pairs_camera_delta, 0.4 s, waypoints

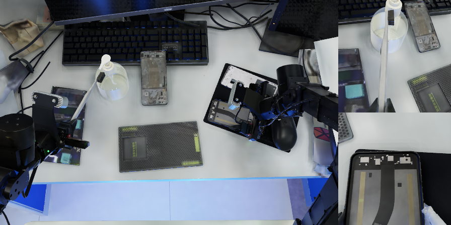R 186 7 919, -62 16 77, 28 -87 41, 74. L -224 21 769, 32 -42 85, 95 19 -26, 7. Camera 866, 1 -39 -92

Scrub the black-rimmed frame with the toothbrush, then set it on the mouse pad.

R: position x=+1 y=+1 z=+4 rotation rx=-0.4 ry=-0.1 rz=+0.0 grip=+14 | L: position x=+0 y=+0 z=+0 grip=-7
